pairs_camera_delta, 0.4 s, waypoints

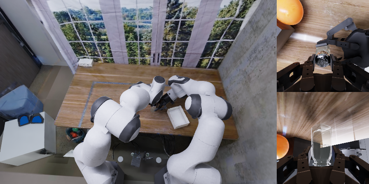R 132 127 1235, -79 58 18, 44 75 -49, 43. L 128 102 1191, -1 55 83, 99 -11 9, 31. Camera 1156, 1 -55 -83

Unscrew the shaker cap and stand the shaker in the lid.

R: grip=-40 | L: position x=+1 y=+3 z=+5 rotation rx=+0.1 ry=-24.9 rz=-37.9 grip=-31
